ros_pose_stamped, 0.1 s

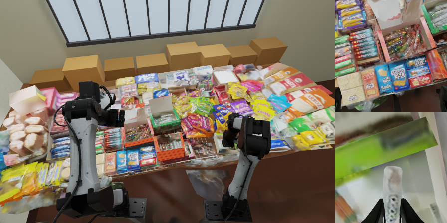R 372 -322 45, 2 -2 -100, -95 32 -3, 18. L 277 282 416, 49 0 -87, 0 -100 0, 98. Camera -122 31 971, 63 2 -78, 3 -100 0
right_pose: {position: {x: 0.3715, y: -0.3221, z: 0.0449}, orientation: {x: -0.582, y: 0.813, z: -0.014, w: 0.005}}
right_gripper: {position: 0.0177}
left_pose: {position: {x: 0.2767, y: 0.2820, z: 0.4162}, orientation: {x: 0.967, y: -0.002, z: 0.255, w: 0.001}}
left_gripper: {position: 0.0982}

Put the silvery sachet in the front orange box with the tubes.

right_pose: {position: {x: 0.3786, y: -0.3225, z: 0.0510}, orientation: {x: -0.582, y: 0.813, z: -0.019, w: 0.016}}
right_gripper: {position: 0.0124}
left_pose: {position: {x: 0.2767, y: 0.2820, z: 0.4163}, orientation: {x: 0.967, y: -0.002, z: 0.256, w: 0.001}}
